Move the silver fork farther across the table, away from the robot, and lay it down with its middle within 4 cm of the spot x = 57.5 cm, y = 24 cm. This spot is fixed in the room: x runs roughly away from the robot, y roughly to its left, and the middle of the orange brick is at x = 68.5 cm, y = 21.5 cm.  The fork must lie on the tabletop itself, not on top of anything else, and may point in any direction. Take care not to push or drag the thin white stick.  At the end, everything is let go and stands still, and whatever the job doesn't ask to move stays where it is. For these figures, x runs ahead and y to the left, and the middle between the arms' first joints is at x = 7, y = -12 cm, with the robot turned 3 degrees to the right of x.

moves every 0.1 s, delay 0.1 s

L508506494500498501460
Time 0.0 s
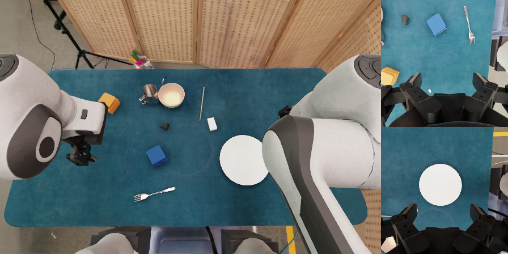C568 R562640287500600501497501400085e557558167 L435644289501600498498498400085e433558172

L515513488500497502460
L524522480500495504460
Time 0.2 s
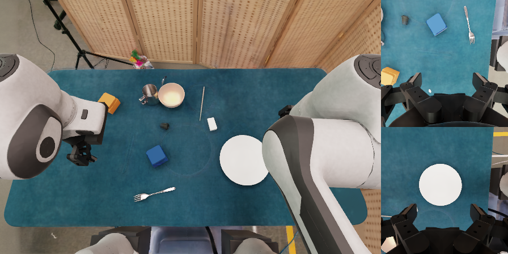C568 R562640287500600501497501400085e557558167 L436644289500600498498498400069e433558171

L531529474500493504460
L532531471501493504475
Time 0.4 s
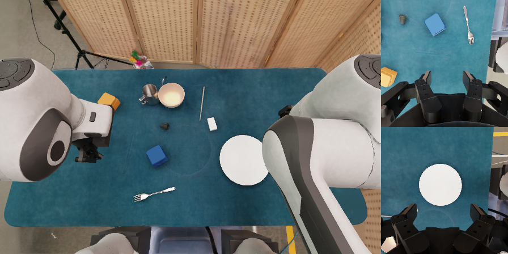C568 R562640287500600501497501400085e557558167 L440648286497600496501496400044e434558171

L531532470502492503483
L529533470502492503495
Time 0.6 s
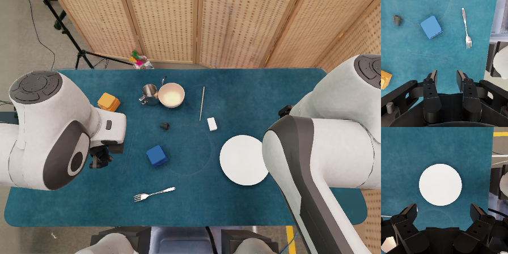C568 R562640287500600501497501400085e557558167 L445652283495600496504496400029e434559169

L527532471502492503500
L526535472502492503500
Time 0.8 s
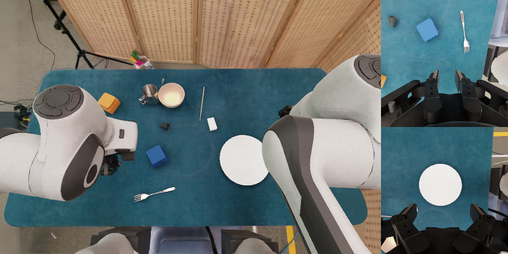C568 R562640287500600501497501400085e557558167 L449657279493600496507496400028e434560168

L525536473502491503500
L523536475502492503500
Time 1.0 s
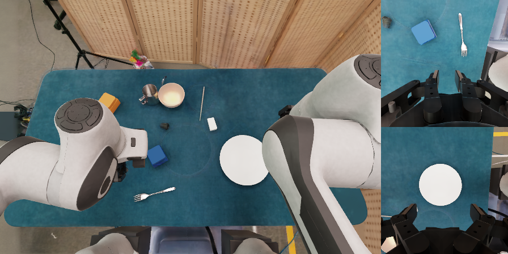C568 R562640287500600501497501400085e557558167 L454661276491599496510497401028e434560167

L522538476501492504500
L521540477501492504500
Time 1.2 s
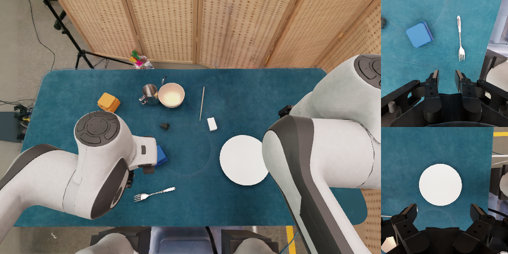C568 R562640287500600501497501400085e557558167 L457666273488599497513498401028e434560166

L521541479500492504500
L520545480499491503500
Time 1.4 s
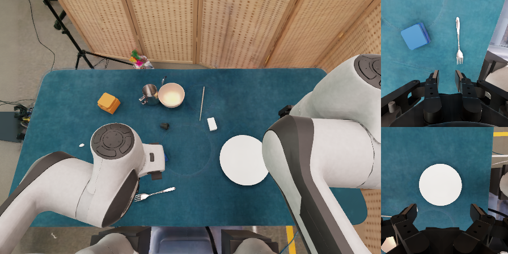C568 R562640287500600501497501400085e557558167 L460671270486599498516500401028e435560167

L520549481498491503500
L519549482497491503500
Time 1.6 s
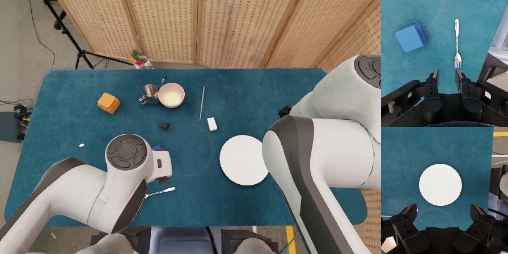C568 R562640287500600501497501400085e557558167 L462676268484599499520502402028e436559169

L518552483497493502500
L518553484497495501500
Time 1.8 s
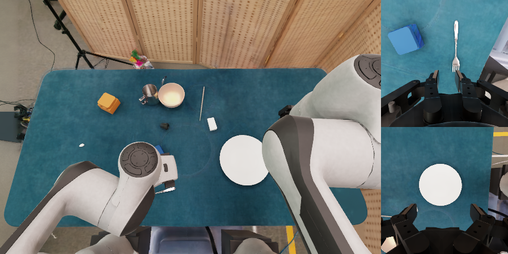C568 R562640287500600501497501400085e557558167 L464683266482598498523503403028e438556174

L516552484497496500500
L511540487496496500500
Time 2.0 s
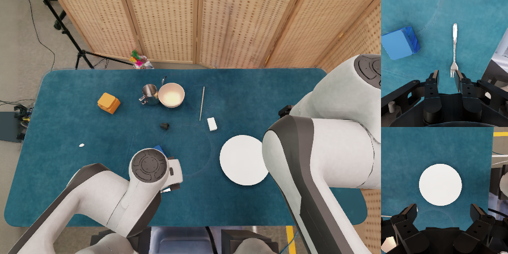C568 R562640287500600501497501400085e557558167 L467689264481598499523503403028e440554181

L507535489496496500500
L503530494497497500500
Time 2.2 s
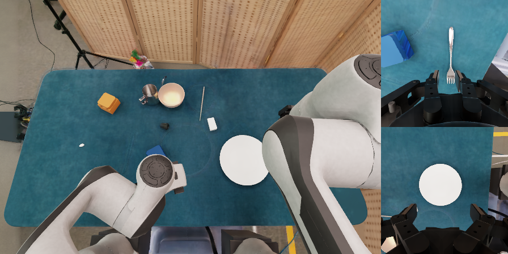C568 R562640287500600501497501400085e557558167 L469694262481598497524501403028e442552187

L502528496498497500500
L501526497
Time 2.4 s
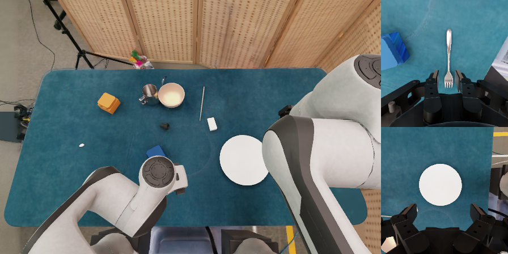C568 R562640287500600501497501400085e557558167 L469698262482598497525501403028e444551192

L500524496
L499519496
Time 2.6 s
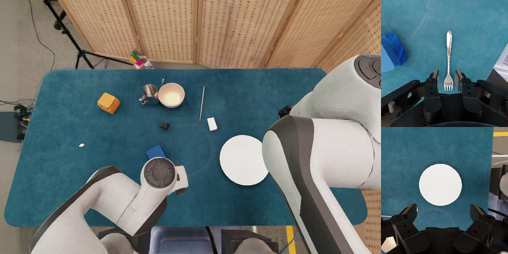C568 R562640287500600501497501400085e557558167 L470700262482598497525501403028e445551196

L499516497
L499515498
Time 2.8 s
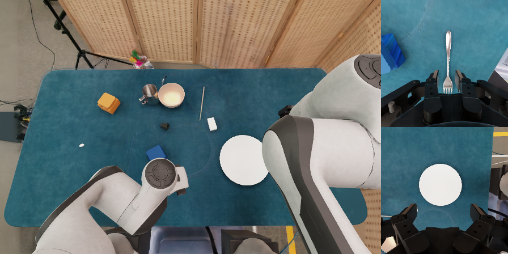C568 R562640287500600501497501400085e557558167 L470702262482598496525501403028e446551200

L500514498
L500515498
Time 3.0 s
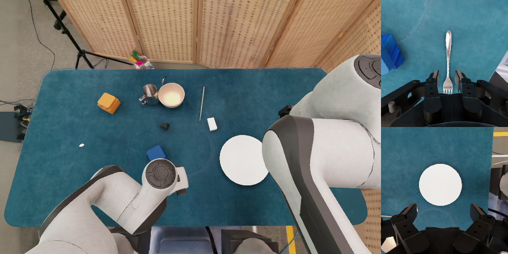C568 R562640287500600501497501400085e557558167 L469703262481598496525501403028e447551202

L500516497
L501513497
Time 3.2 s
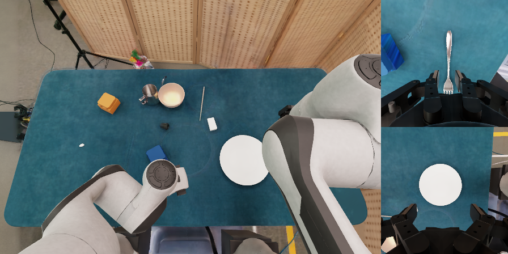C568 R562640287500600501497501400085e557558167 L469705262481598497525502403028e447551204

L501511497
L501508497
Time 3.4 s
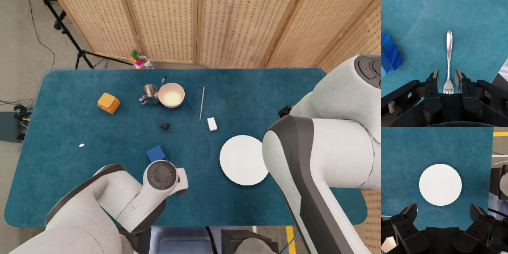C568 R562640287500600501497501400085e557558167 L469706262481598496525501403028e447551206

L502506498
L502505499
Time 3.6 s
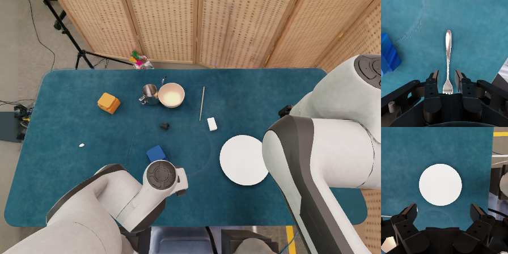C568 R562640287500600501497501400085e557558167 L469706261481598496525501403028e447551207

L502505499
L502504499
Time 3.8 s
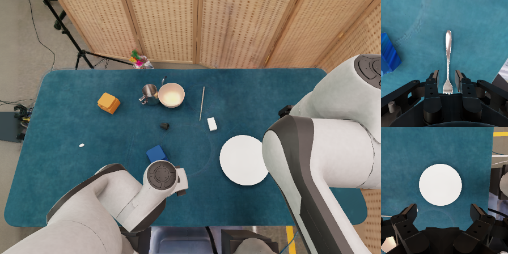C568 R562640287500600501497501400085e557558167 L469706261481598496525501403028e447551207

L502504499
L501502499
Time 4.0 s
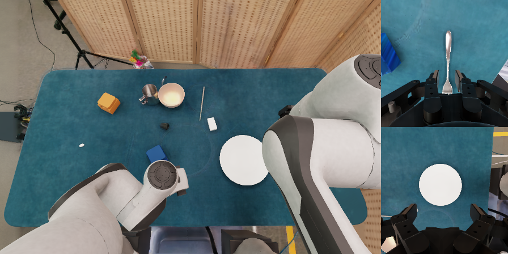C568 R562640287500600501497501400085e557558167 L469707261481598495526500403028e447551209

hold
hold
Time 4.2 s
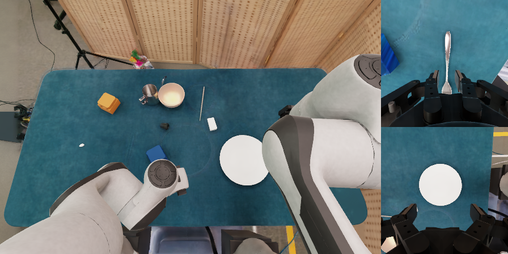C568 R562640287500600501497501400085e557558167 L470708261482598494527499404028e447551210

hold
hold
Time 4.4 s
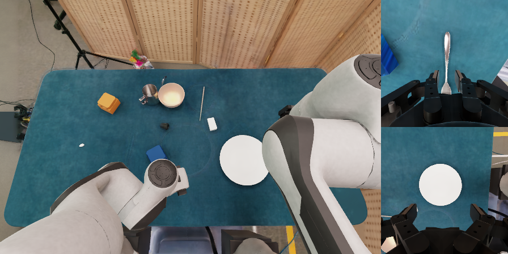C568 R562640287500600501497501400085e557558167 L470708261482598494527499404028e447551210

hold
hold
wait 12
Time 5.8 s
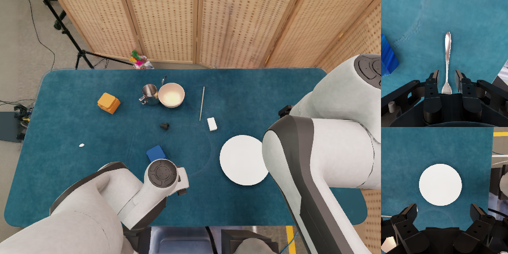C568 R562640287500600501497501400085e557558167 L470707261482598495526500404028e447551210

hold
L499501498
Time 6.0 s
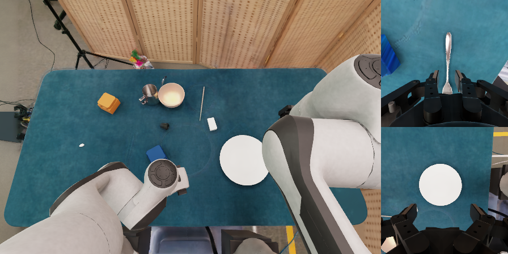C568 R562640287500600501497501400085e557558167 L470707262482598495526500403028e447551210

L498501498
L498501498
L498501498
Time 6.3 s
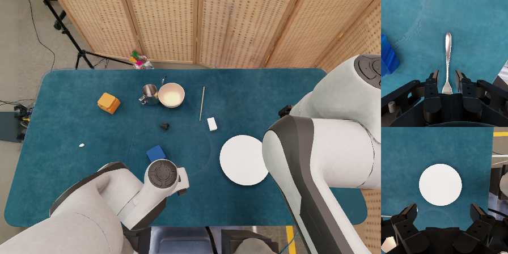C568 R562640287500600501497501400085e557558167 L470707261481598495526500403028e447551209

L499500499
hold
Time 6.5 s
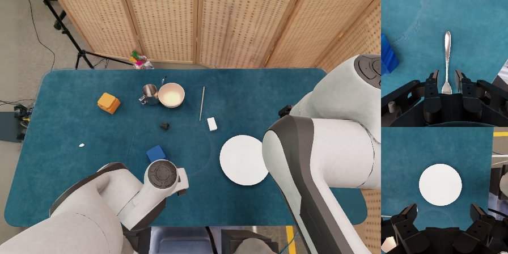C568 R562640287500600501497501400085e557558167 L470707261481598495526500403028e447551209

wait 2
L501502501
L502505502
L503507503
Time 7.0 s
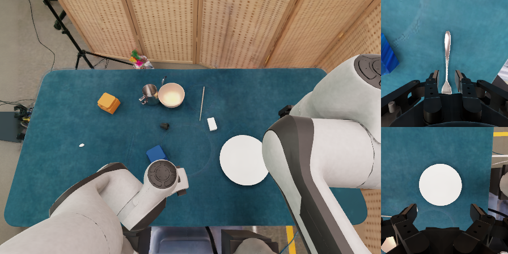C568 R562640287500600501497501400085e557558167 L469707261481598495526500403028e447551210

L504510503
L505511502
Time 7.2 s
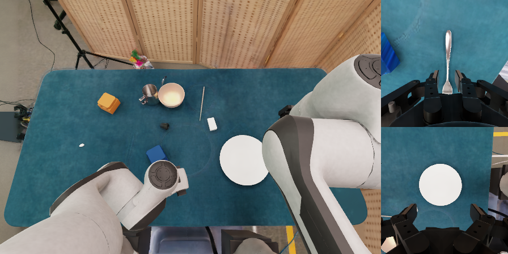C568 R562640287500600501497501400085e557558167 L469707262479598496526502403028e448551210

L507513501498500497500
L509514499497500496500
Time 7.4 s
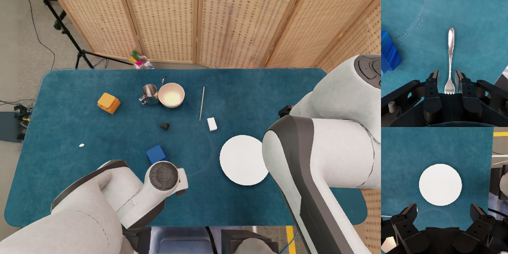C568 R562640287500600501497501400085e557558167 L468708262478598497525503403028e448551211

L511514498497500496500
L511514498497499496500
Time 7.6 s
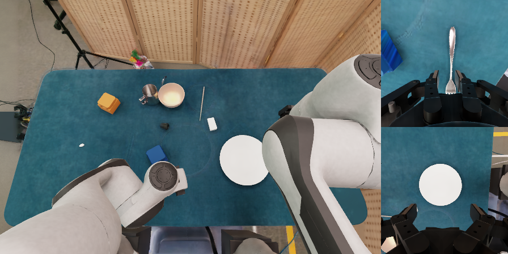C568 R562640287500600501497501400085e557558167 L467709262478598497525503403028e447551213

L512514498497499496500
L513513498497499496500
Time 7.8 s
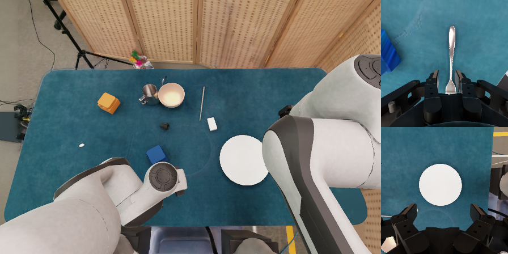C568 R562640287500600501497501400085e557558167 L467710262478598498524503403028e447551215

L514513499497499496500
L515513500497499496500
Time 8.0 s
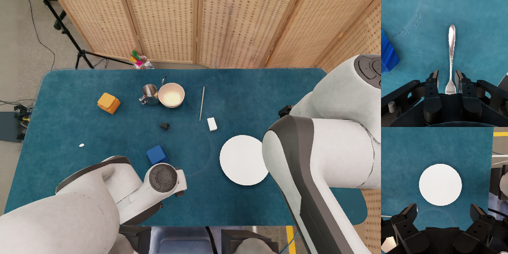C568 R562640287500600501497501400085e557558167 L466711262477597498524504403028e447551217

L515513500497499495500
L516513500496498495500
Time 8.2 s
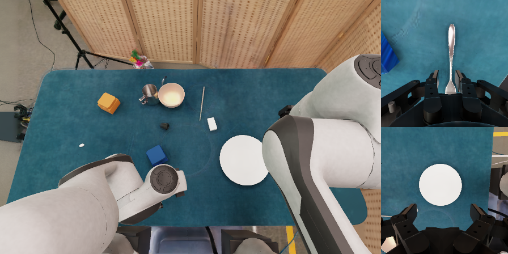C568 R562640287500600501497501400085e557558167 L467712262477597499524504403028e446551219

L515513500496498494500
L514512501496498495500
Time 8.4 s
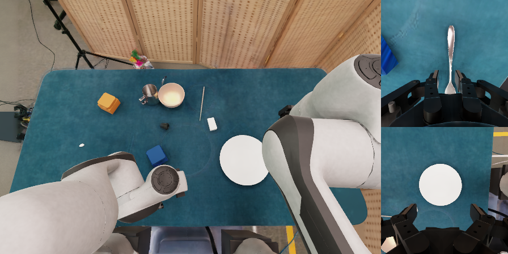C568 R562640287500600501497501400085e557558167 L467712262477597498524504403028e445552222

L513512501496498495500
L513512501496498495500
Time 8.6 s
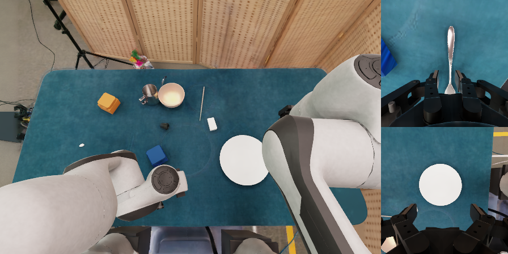C568 R562640287500600501497501400085e557558167 L467713262477597498524504403028e445552224

L513513501496498495500
L513513500497498495500
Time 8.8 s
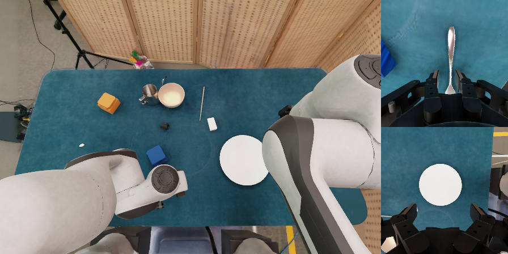C568 R562640287500600501497501400085e557558167 L467714262477597498524504403028e444552226

L513513500497499495500
L514513499496499495500
